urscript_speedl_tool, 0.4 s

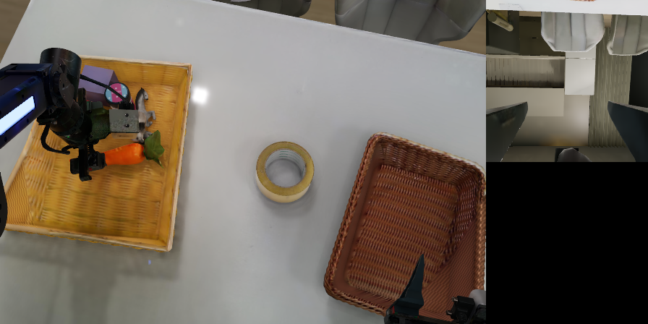R 269 610 81, 19 21 96, -98 2 19, 84. L -263 823 331, 14 99 1, -14 1 99, 54. Camera 895, 0 94 35, 100 0 0

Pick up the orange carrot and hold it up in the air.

speedl(in_tool([0.000, 0.000, 0.000, 0.00, 0.00, 0.00]), a=5) # right
rq_move(0) # right
speedl(in_tool([0.000, 0.002, 0.085, -0.01, 0.00, 0.00]), a=5) # left
rq_move(87) # left
